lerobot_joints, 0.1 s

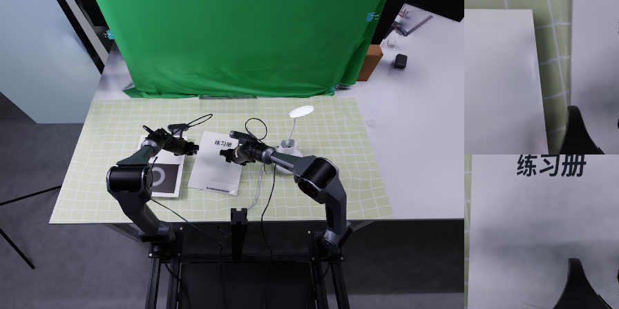R joints 49 116 -79 -5 34 59, 322 51 53, 29 27 -92, -7 -95 -31, 34. L joints 1 97 -53 -34 38 31, 347 229 71, 29 -34 -89, -14 -94 31, 35. Camera -166 41 983, 48 1 -88, 2 -100 0
{"right_j1.pos": 49.4, "right_j2.pos": 116.2, "right_j3.pos": -79.2, "right_j4.pos": -5.1, "right_j5.pos": 33.9, "right_j6.pos": 58.9, "right_grip.pos": 34, "left_j1.pos": 1.1, "left_j2.pos": 97.3, "left_j3.pos": -53.1, "left_j4.pos": -33.6, "left_j5.pos": 37.8, "left_j6.pos": 31.1, "left_grip.pos": 35}

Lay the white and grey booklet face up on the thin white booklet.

{"right_j1.pos": 48.2, "right_j2.pos": 115.6, "right_j3.pos": -76.3, "right_j4.pos": -5.7, "right_j5.pos": 32.0, "right_j6.pos": 58.2, "right_grip.pos": 34, "left_j1.pos": -0.7, "left_j2.pos": 99.5, "left_j3.pos": -52.7, "left_j4.pos": -35.3, "left_j5.pos": 33.4, "left_j6.pos": 32.3, "left_grip.pos": 35}
